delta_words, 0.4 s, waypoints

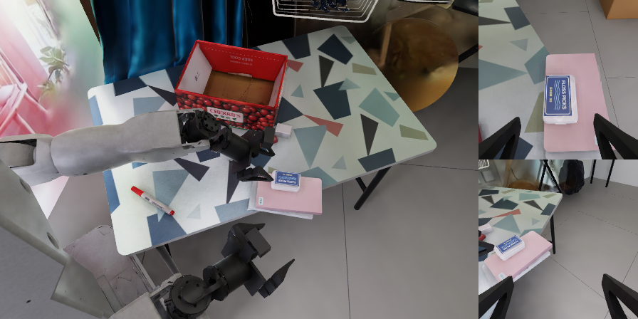R 72 691 217, 75 35 57, 60 2 -80, 89. L 79 767 444, 78 62 -10, -13 0 -99, 72. Camera 869, 0 86 52, 100 0 0

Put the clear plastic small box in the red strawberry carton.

R left 1 away 2 close 1 L right 44 down 58 near 9 tipaway 1 tipleft 6 close 1
